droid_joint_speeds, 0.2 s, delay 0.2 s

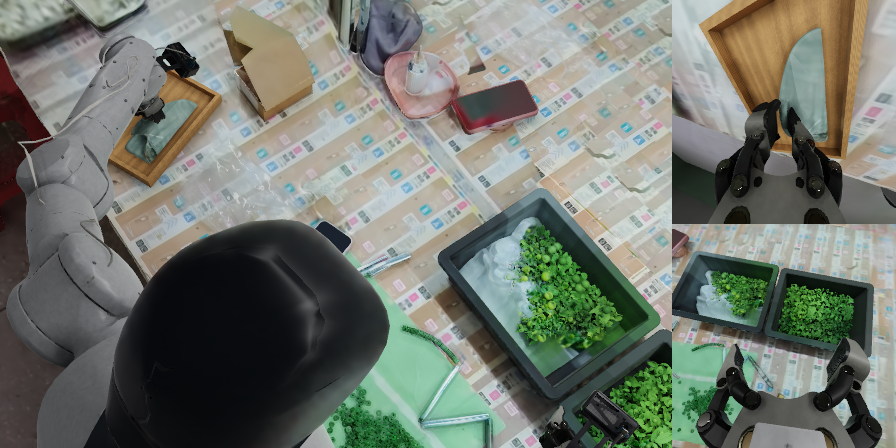R joints -89 -78 94 -127 -77 -3 65, 454 -259 239, 81 8 -58, 12 -99 3, 121. L joints 59 -37 -76 -34 58 -28 -51, 320 737 49, 10 26 -96, 4 -96 -26, 8. Camera 13 -204 1451, 28 33 -90, 77 -64 0

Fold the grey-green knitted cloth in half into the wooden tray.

[0.00, 0.00, 0.00, 0.00, 0.00, 0.00, 0.00, 0.00, -0.01, 0.00, 0.00, 0.00, 0.00, 0.00, 0.00, 1.00]
